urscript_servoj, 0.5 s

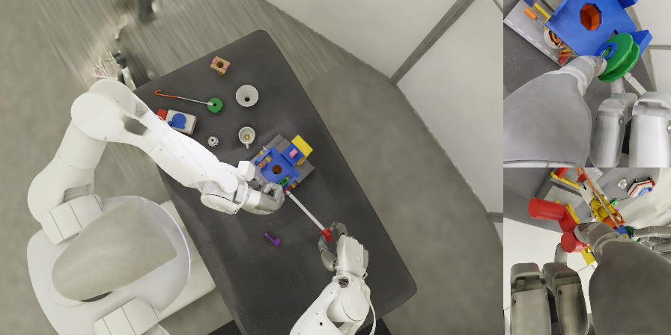R joints 112 -53 -27 72 -69 19 22, 558 -219 276, -8 50 -86, -98 -19 -2, 18, tips -46 -85 193, -44 -110 193, -23 -77 97, -4 -81 91, 15 -88 82. L joints 131 -18 -36 102 -127 15 0, 497 -34 288, 76 18 -63, 23 -97 0, 14, tips -41 86 194, -40 108 193, -21 75 100, -1 76 94, 18 83 84. Camera 385 -87 1322, 8 14 -99, 87 -50 0
servoj([1.9484, -0.9312, -0.4674, 1.2582, -1.1990, 0.3236, 0.3786]) # right
rq_move(207) # right
set_thumb([-0.046, -0.085, 0.193]) # right
set_index([-0.044, -0.110, 0.193]) # right
set_middle([-0.023, -0.077, 0.097]) # right
set_ring([-0.004, -0.081, 0.091]) # right
set_little([0.015, -0.088, 0.082]) # right
servoj([2.2818, -0.3184, -0.6284, 1.7877, -2.2085, 0.2595, 0.0052]) # left
rq_move(218) # left
set_thumb([-0.041, 0.086, 0.194]) # left
set_index([-0.040, 0.108, 0.193]) # left
set_middle([-0.021, 0.075, 0.100]) # left
set_ring([-0.001, 0.076, 0.094]) # left
set_little([0.018, 0.083, 0.084]) # left

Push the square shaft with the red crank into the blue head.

servoj([1.9498, -0.9304, -0.4635, 1.2837, -1.1903, 0.3163, 0.3512]) # right
rq_move(255) # right
rq_move(255) # left
